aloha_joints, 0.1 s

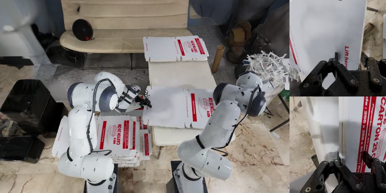R joints -30 43 -22 -94 41 103 -64, 464 -628 56, 7 57 -82, 12 81 58, 58. L joints -10 31 -13 -123 -68 143 45, 484 -45 25, -9 -66 -75, 10 74 -67, 56. Camera -181 16 1152, 56 -3 -82, -4 -100 1
[-0.178, 0.540, -0.228, -2.140, -1.185, 2.490, 0.777, 0.63, -0.516, 0.745, -0.386, -1.637, 0.720, 1.793, -1.121, 0.66]

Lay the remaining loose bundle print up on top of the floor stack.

[-0.193, 0.504, -0.226, -2.149, -1.167, 2.491, 0.736, 0.17, -0.522, 0.737, -0.382, -1.628, 0.720, 1.771, -1.116, 0.22]
